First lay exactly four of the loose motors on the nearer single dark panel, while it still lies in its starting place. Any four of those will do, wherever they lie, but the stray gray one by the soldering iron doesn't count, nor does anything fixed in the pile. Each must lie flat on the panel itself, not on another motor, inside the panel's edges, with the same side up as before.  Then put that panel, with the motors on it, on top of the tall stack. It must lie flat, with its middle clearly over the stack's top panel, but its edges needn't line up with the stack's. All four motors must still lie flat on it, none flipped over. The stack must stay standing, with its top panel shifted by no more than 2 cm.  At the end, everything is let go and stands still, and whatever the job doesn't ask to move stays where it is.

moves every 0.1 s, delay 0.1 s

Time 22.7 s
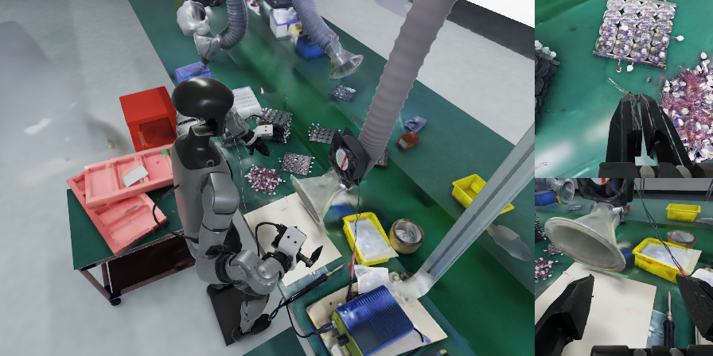C548 R529686361564525572574503433080e463695344 L506716469563577497495500400006e436675479

L555506506
L547505511
L539505510
L525504508502499498495
L518499506502499496495
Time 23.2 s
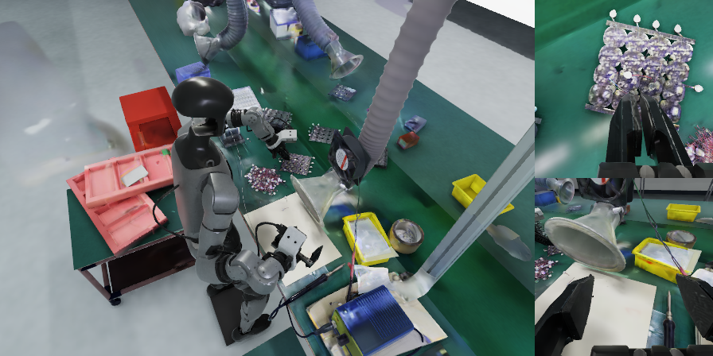C548 R529686361564525572574503433080e463695344 L524723469557582496496498400006e456680477

L514495504501499494495
L514496501501500494495
L513495501501500494495
L510495500501500495495
L509495500501500496495
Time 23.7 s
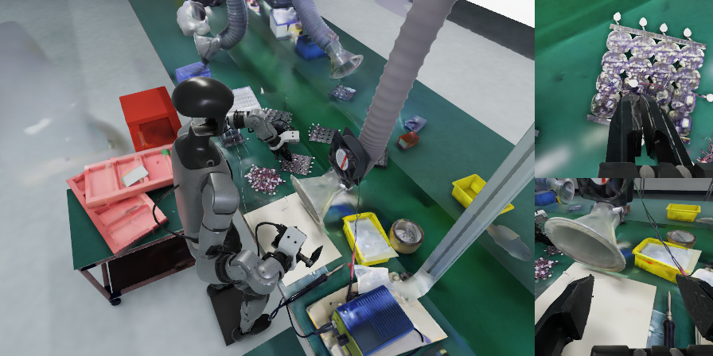C548 R529686361564525572574503433080e463695344 L526724470559581497496499400006e458681477

L508494500500500496495
L508495500500500497495
L508494499500500497495
L508494499501500497495
L508495499501500497495
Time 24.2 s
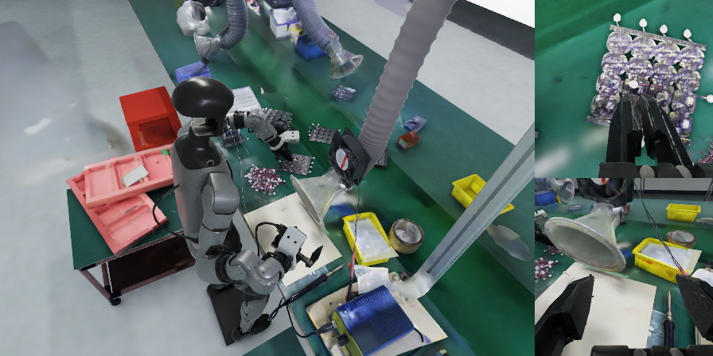C548 R529686361564525572574503433080e463695344 L526724470559581496496499400006e458681477

L508494499501500497495
L508494500501500496495
L508494499501500496495
L508494500501500497495
L508495500500499497495
L507495500500500497495
L508494499500500497495
L508494499500500497514
L508494499501500497511
L507494499501500497508
L507494497500501497500
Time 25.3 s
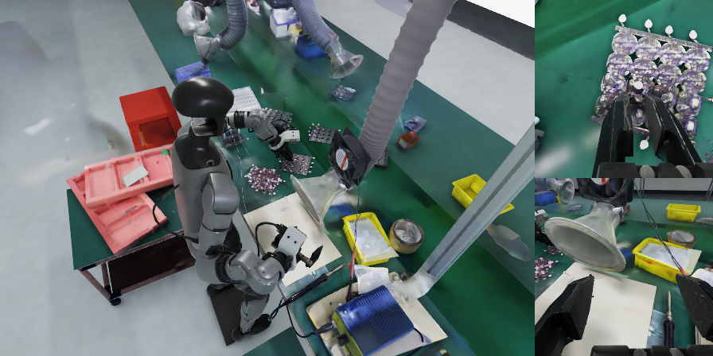C548 R529686361564525572574503433080e463695344 L527724472559581498497500400015e458681476

L504483490499500497500
L501473485499500497500
L491473465498498496500
L487474452499495494500
L483478439498494493500
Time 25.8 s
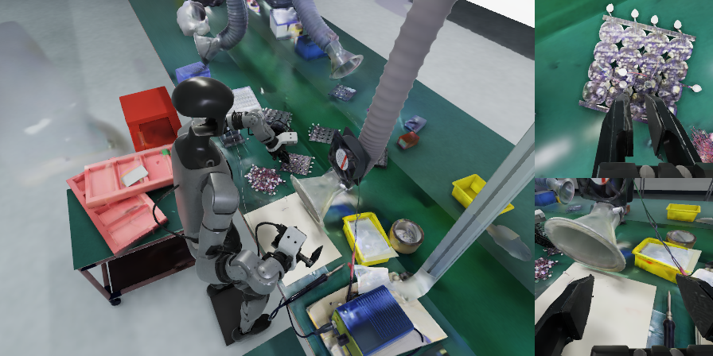C548 R529686361564525572574503433080e463695344 L522723465556583500500501400016e457684475

L481478441500492493500
L480485439499492493500
L478492437499492495500
L482496447499494496500
L486498456499494497500
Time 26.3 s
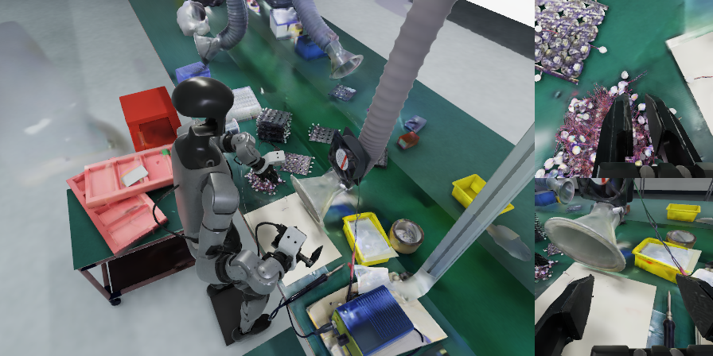C548 R529686361564525572574503433080e463695344 L511721438559581506509501400016e456695465

L493498474499496497500
L493503486497497500500
L496502495497498500500
L503495499498499497500
L505493499499499497500
